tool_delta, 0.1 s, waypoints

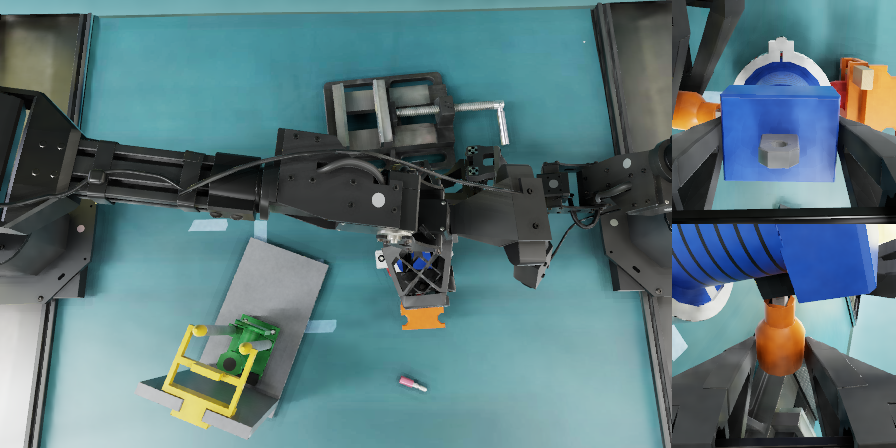R 100 589 168, -95 30 2, -28 -91 31, 25. L 98 546 98, 27 96 1, 6 -1 -100, 58. Camera 673, -2 97 23, 100 2 0

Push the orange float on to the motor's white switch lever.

R493501499500498500489 L498495506501500500488
